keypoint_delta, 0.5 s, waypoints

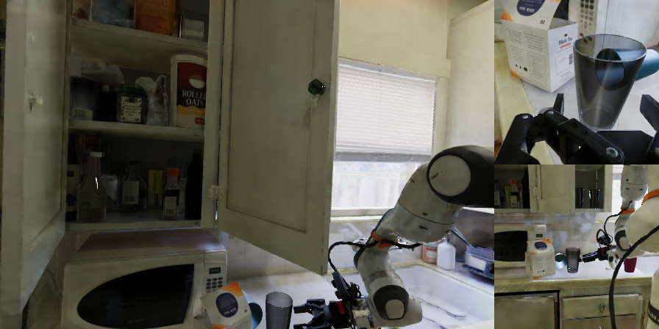R 161 474 722, -95 26 18, 19 1 98, 88. Camera 746, 0 1 100, 100 -4 0

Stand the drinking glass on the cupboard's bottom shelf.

R446521516500506511504504501
